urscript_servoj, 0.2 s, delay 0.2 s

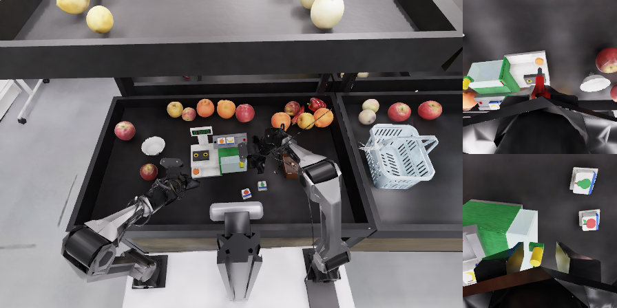R joints 20 122 -87 23 50 -90, 406 -80 140, 12 35 -93, -98 -8 -15, 43. L joints -32 80 -36 43 22 -61, 304 180 205, 62 -7 -78, 10 100 -2, 12. Camera -160 -4 1084, 54 0 -84, -3 -100 -2
servoj([0.3495, 2.1290, -1.5175, 0.3967, 0.8704, -1.5634]) # right
rq_move(128) # right
servoj([-0.5504, 1.4020, -0.6338, 0.7450, 0.3846, -1.0713]) # left
rq_move(218) # left

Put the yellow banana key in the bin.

servoj([0.4375, 2.1845, -1.7624, 0.2856, 0.8008, -1.4272]) # right
rq_move(125) # right
rq_move(255) # left
